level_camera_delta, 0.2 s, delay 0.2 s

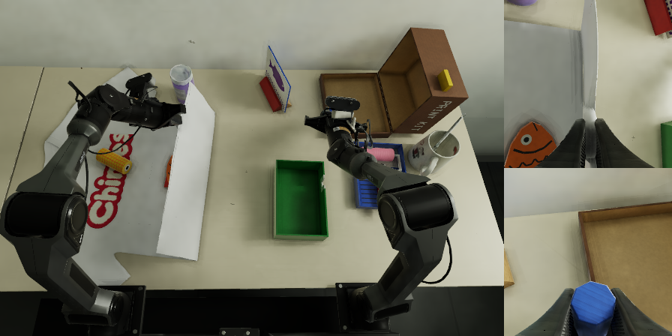R 251 772 503, 9 51 85, 99 2 -12, 28. L -177 720 438, 48 81 33, 87 -49 -5, 9. Camera 874, 3 92 39, 100 -3 0

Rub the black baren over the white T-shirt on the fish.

R446494488503486501484 L468529502500499499491
